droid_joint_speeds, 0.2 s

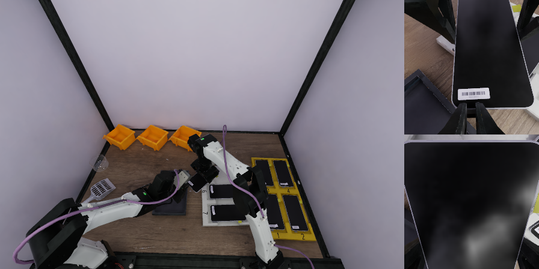R joints 35 127 116 -79 0 80, 352 -60 102, -1 -1 -100, -71 -70 1, 76. L joints -43 87 41 10 3 1, 298 22 108, 56 -58 -59, -72 -70 1, 7. Camera -83 -48 859, 69 0 -73, 2 -100 1

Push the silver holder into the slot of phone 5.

[0.00, 0.00, 0.00, 0.00, 0.00, 0.00, 0.60, 0.01, 0.00, 0.00, 0.00, 0.00, 0.00, 0.96]
